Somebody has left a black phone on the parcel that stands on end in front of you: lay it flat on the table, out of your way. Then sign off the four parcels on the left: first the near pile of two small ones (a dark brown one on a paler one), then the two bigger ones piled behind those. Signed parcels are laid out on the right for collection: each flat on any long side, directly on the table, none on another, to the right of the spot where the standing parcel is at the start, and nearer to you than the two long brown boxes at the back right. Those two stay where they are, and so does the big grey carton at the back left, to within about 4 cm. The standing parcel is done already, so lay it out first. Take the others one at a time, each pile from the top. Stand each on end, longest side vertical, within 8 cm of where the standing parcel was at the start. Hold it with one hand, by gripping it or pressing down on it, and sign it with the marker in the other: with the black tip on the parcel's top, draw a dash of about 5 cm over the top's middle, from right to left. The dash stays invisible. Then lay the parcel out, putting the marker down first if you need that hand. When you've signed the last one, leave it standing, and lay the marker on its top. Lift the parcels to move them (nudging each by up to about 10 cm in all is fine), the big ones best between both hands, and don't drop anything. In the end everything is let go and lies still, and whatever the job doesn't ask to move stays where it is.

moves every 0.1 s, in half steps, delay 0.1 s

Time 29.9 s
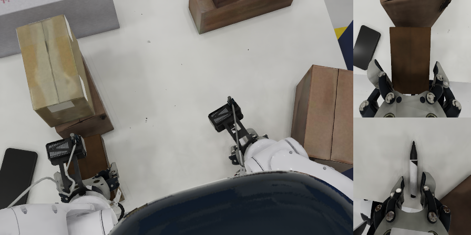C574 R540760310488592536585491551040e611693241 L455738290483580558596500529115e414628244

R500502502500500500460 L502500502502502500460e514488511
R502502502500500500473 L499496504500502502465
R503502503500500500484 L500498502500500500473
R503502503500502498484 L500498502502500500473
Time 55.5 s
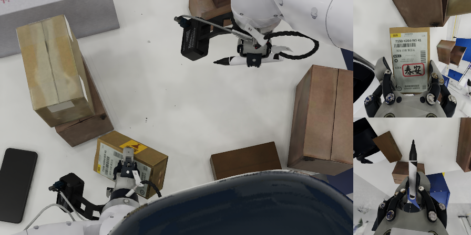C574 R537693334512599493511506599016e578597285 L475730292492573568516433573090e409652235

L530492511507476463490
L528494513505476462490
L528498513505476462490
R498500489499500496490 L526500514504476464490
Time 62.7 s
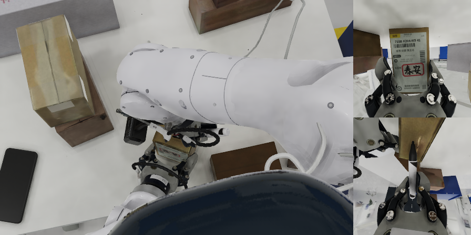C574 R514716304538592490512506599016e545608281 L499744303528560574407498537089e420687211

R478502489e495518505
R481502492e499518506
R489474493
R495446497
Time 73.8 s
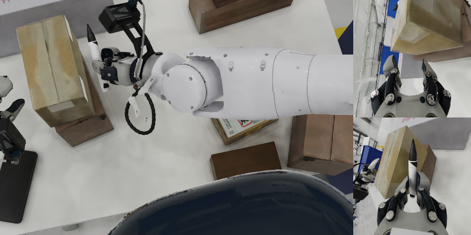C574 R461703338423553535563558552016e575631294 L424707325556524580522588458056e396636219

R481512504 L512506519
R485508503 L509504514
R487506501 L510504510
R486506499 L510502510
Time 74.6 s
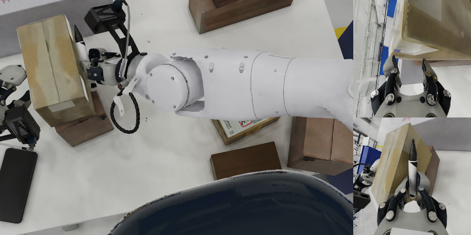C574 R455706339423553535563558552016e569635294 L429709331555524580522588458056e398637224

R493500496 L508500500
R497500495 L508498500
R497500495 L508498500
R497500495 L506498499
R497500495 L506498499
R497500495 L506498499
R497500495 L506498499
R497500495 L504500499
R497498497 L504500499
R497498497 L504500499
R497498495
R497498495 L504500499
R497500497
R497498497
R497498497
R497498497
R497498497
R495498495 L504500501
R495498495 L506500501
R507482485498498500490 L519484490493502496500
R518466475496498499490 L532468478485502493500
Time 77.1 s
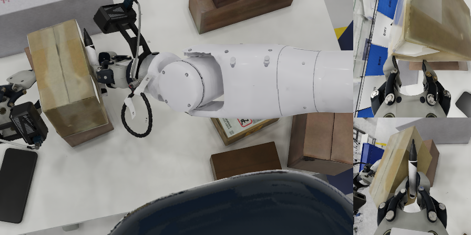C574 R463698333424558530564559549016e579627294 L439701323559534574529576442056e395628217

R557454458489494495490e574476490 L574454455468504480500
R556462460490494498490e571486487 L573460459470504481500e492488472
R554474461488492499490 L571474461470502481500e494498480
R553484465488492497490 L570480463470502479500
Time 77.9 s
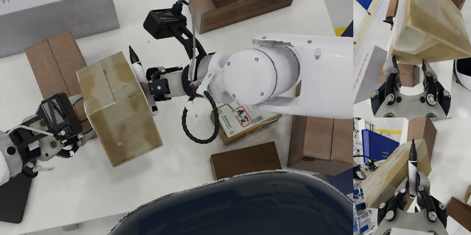C574 R487691320426566514564563544016e603620288 L465694307571547553544529415056e394623213

R545538473486492499490e536528488 L560532473468500478500
R543546475486492499490e531534491 L557538476468500478500e511528531
R538556478484494498490 L552548481468498478500e512536536
R535560481486494499490 L549554484468496478500
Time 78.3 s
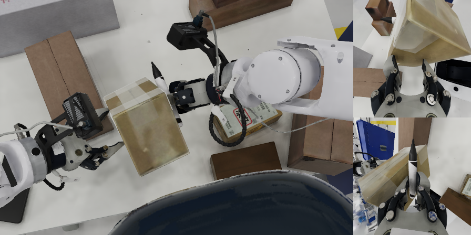C574 R497699317427568505564565540016e610624286 L476702302578547542547501412056e396626219

R531572482486494499490 L544564486468496478500
R526578483484494498490 L541568489468498478500
R522588486484494498490 L535576492468496478500
R517594489486494499490e484560509 L530582495468494478500e531572536
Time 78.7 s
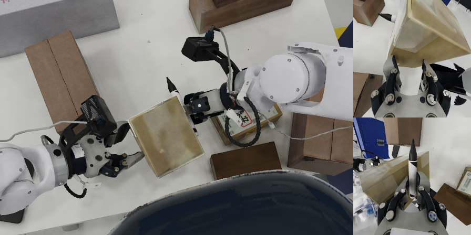C574 R504714315428569496564568536016e610630286 L484715299583544534548474416056e400635228

R510590490486494499490e480562508 L523580497471496481500e531574528
R504580493487496501490 L516574502475496482500
R499558496491496502490 L509556504482494488500
R497544495494496501490 L505540505488496491500
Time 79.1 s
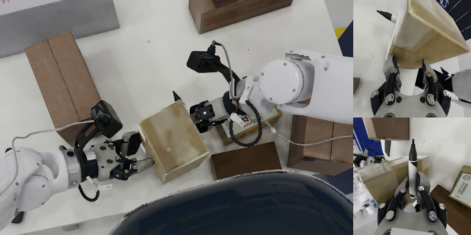C574 R507731315429569488563571532016e606640288 L488730297588539528545452425056e406647234

R495528495 L503524505493498494500
R494522492 L503518507
R494514492 L503510507
R494510492 L501506504
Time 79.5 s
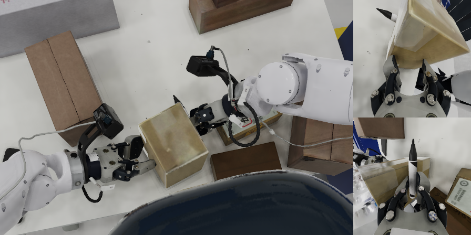C574 R507736315429569486563571531016e603644289 L488736297589538527545448427056e409652235

R499504496 L497504503
R505502497 L492506500
R512502501 L486504497
R519502506 L481502494
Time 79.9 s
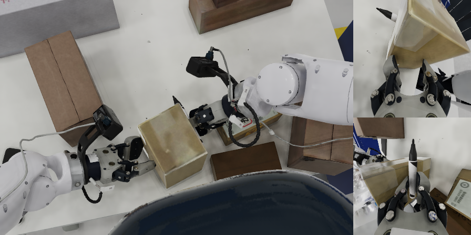C574 R507737315428568485562572532016e603645288 L488737297589537527544448427056e410653235

R517504508e512508494 L482502498
R513506507e510508494 L487504501
R507504506 L489504502
R507504506 L489504502
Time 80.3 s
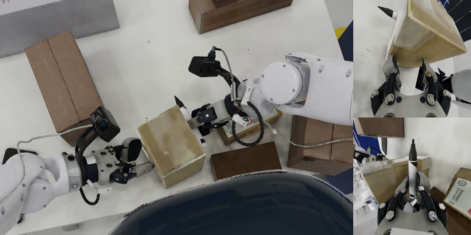C574 R508737315428568484561572532016e604645288 L487737296589537527544447427056e409653234

R507504506 L489504502
R507504504 L489504502
R507504504 L491504502
R503502503 L496504501
R502502500
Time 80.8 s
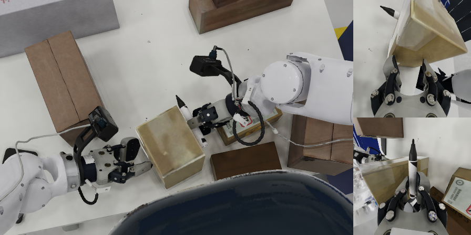C574 R509737315429568485562572532016e604645288 L486737297589537527544448427056e409653234

hold
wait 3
R508490500501494496490 L497490495505498505460
R516480500502488492490 L494480490508498508460
R521466505505480487490 L495466487512498509460
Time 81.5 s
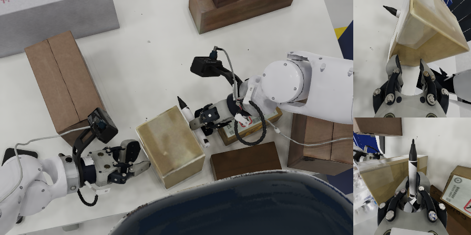C574 R510737315431570483563570533016e604644288 L485737296587539529546450427034e407651233

R524458503506476485490 L495460487516496512476
R524450503508472483490 L497454485518496512490
R524448501508468481490 L500448484519496515500
R521448499508468481490 L504446484519494515500
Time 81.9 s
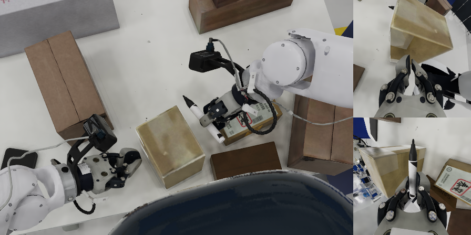C574 R516729315444578474563561547016e604637289 L483730293582544536553464423000e401645227

R517448498508470481490 L507444485521494515500
R515452495508468481490 L511446486521496515500
R513454495508468481490e480472506 L515448487521496515500e481484459
R510456492509468479490e478476505 L517452489523496517500e483490465
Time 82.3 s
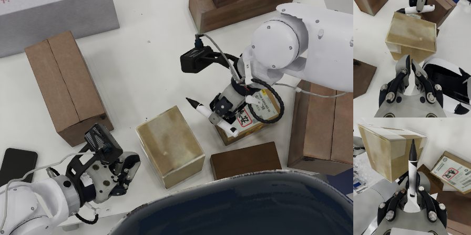C574 R521720313463587467558549564016e600628291 L484721291575548547560483422000e396638219

R504456491508468481490 L520454492521494515500
R501458488508468481490 L524458493521494515500
R503462488508468481490 L526462494521496517500
R502468484506468481490 L528470494521496517500
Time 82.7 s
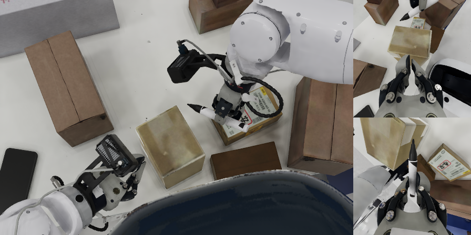C574 R523712311484593466548538579016e594623292 L487713290565549558565503424000e394637215

R500472484506468481490 L531474497521496515500
R496478483506468481490 L536484496521498515500
R494482482507468479490e439458496 L536492496521496517500
R494488480509468479490e434456493 L536502494517496516500
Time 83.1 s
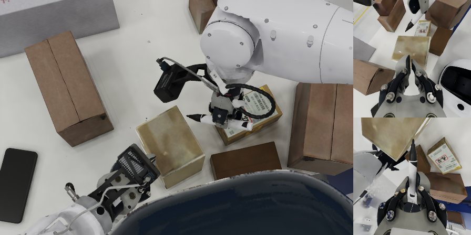C574 R523707307505595468533528590016e585618292 L492709290556547568566524429000e396637219

R496488483509468479490 L536504494515498514500
R496494483506472483490 L530508496512500511500e522526532
R491500484506476485490 L528510496510500509500e519528525
R495502487505482489490e448468486 L518508500509498506500
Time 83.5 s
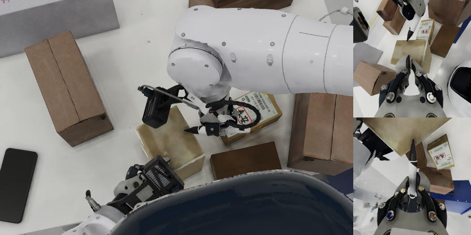C574 R522706304523594476517520596016e574612291 L497710290550544574565538434000e400640227

R494502490502486492490e451464483 L516506500507498506500
R502498500503494495490 L508504500
L507502497e500510498
Le495508493
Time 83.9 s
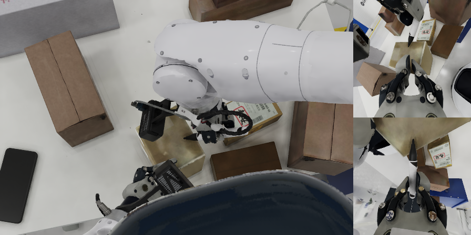C574 R522706302529593479511518598016e567608289 L500712290548543577564543436000e403643231

hold
hold
hold
R500506500 L500504502
R500512502 L500508500
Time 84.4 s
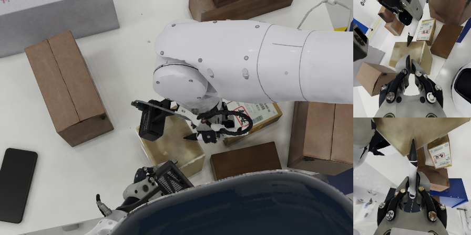C574 R521706302529593480511518598016e567607289 L500712290547543577564543436000e403644230

R500514502 L500510498
R500514502e477488491 L502512498e495520487
R500516502e474484490 L500514498e496524483
R505512507 L498514498
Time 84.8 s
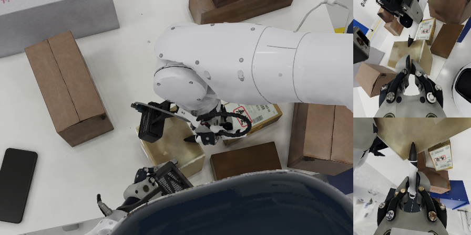C574 R521709302529593479511519598016e565607288 L500714290548542577564543436000e403646229

R503506503 L498510498
R502504500 L498508498
R502504500 L499508496
L499508496
L499508496
L499508496
L501506496
L501506496
L499506496
L499506496
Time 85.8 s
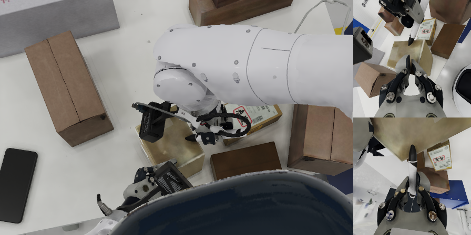C574 R521710302529593479511518598016e563607288 L500714290548542577564543437000e402648228

L501506496
L499506496
L499506496
R492500498 L501506496
R484500496 L501506496
R475500492 L499506496
R470500489 L501506496
R468500489e464494488 L501506496
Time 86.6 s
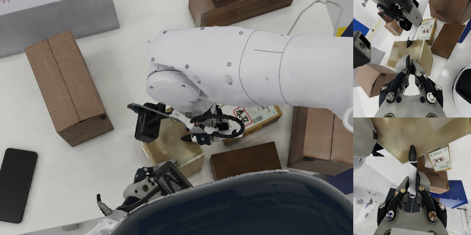C574 R519710302530593480511517598016e560607287 L500714290548542577564543437000e402648228

R468500489e460494485 L501506496
R471500493 L501506496
R471500493 L501506496
R475500492 L501506496
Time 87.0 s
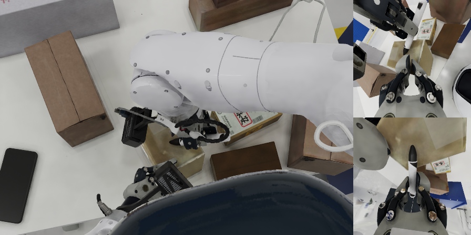C574 R513710300530593480511518598016e554607285 L500714290548542577565543437000e402648228

R479500491 L501506496
R487472493e489478485 L501506496
R493444494e496458481 L501506496
R497454505 L501506496
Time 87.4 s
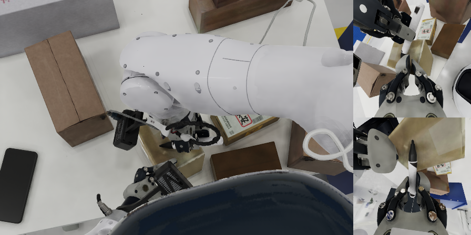C574 R510708298529593479511519598016e552606284 L500714290548542577565543437000e402648228

R499482504 L501506496
R498496500 L501506496
R498496500 L501506496
R498496500 L499506496
R498496500 L499506496
L501506496
L501506496
L499506496
L499506496
L501506496
L501506496
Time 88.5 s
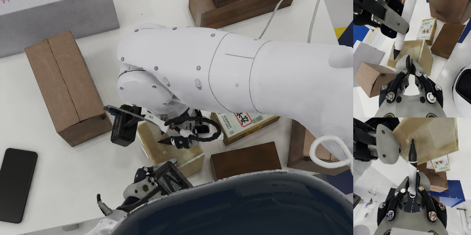C574 R510704299529593480511518598016e553603283 L500714290548542577565543437000e402648228

L499506496
R506502508499506506490 L499490496496502499540
R513504515498512510490 L497472495497502497540
R523506524496522516490 L486466497494502492540
R524510528496526519490 L480470497489504487527
R527514533495530521490 L469480499485504484514e467488439
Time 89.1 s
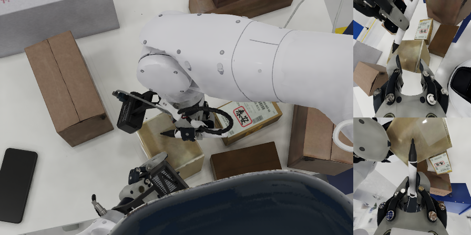C574 R512704303518595475519521596016e559603285 L498712288551545573564536433046e399645223

R524518530493532523490 L465486500484504482505e471490438
R523522526492532525490 L465498502482502480500
R519526525492532525490 L464504504482504481500
R516530520493532523490 L466514507482504481500
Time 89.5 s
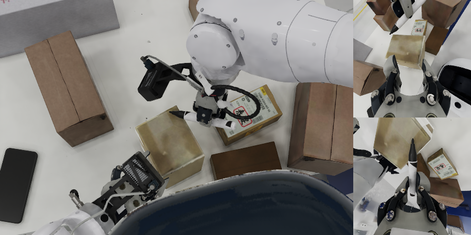C574 R516707309495595470536530588016e573605288 L493711286560548564565517426055e394643213

R512534519493532523490 L466518513482504481500
R507536514493532523490 L472526514480504481500
R505540513493532523490 L474532517480504481500
R500544508490530524490 L480540516480504481500
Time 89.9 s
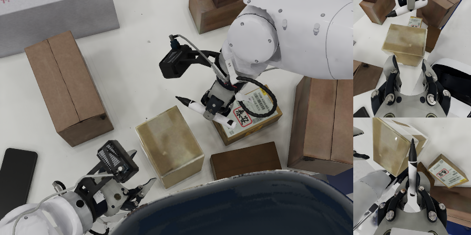C574 R517713314471591470549541577016e584610290 L487716287570548553563495422055e393643211

R498548508490530524490 L483544519482504481500
R493552505493532523490 L489548520482506481500
R489554502493532523490 L491552523480506481500
R485558494491530523490e536566502 L494550525481504483500e527542535
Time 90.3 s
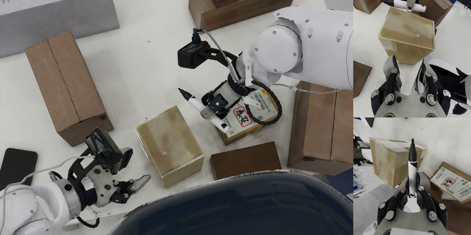C574 R515722317449582475556554563016e592619291 L485725289579544542557474422055e396647216

R481560494491530523490e533572499 L496548526483504486500e528544531
R479554493491528521490 L501540523485504486500
R481550492492524519490 L501536521488502489500
R485538494495516513490 L502526517492500492500
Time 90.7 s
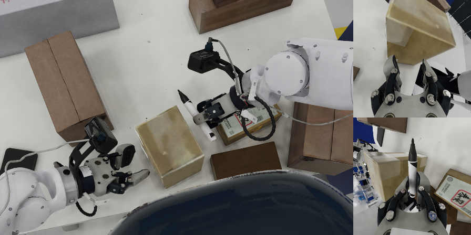C574 R511732317432571484558566548016e597631291 L484734293585540534550458424055e401654223

R491530494496510507490 L503518515493500494500
R485514493499506504490 L511506515
R480508487 L519500517
R477502484 L521498515
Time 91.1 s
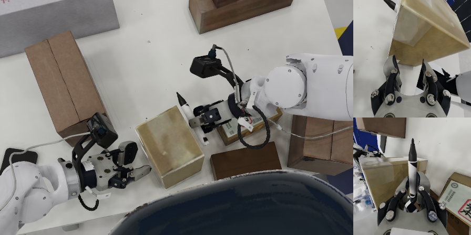C574 R509737316427568488557570543016e597636291 L486738295587539532548452426055e405658226

R481502485 L518498512
R490502490 L510498509
R494500490 L505496505
R496500491 L503496505
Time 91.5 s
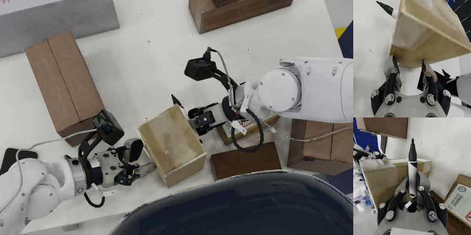C574 R506737315427568488558570543016e596636292 L488738297587539532548452426055e406658228

R495500493 L503496505
R495500493 L503496505
R496500491 L503496505
R495500493 L503496505
R495500493 L503496505
R495500493 L503496503
R495500493 L503496503
R495500493 L503496503
R495500493 L503496503
R495500493 L503496503
R495500493 L503492503
R495500493 L503490503
R499486496 L505476507507502504500
R500472498502500500490 L504464511515502507500
R503452507506500501490 L506448520522502511500
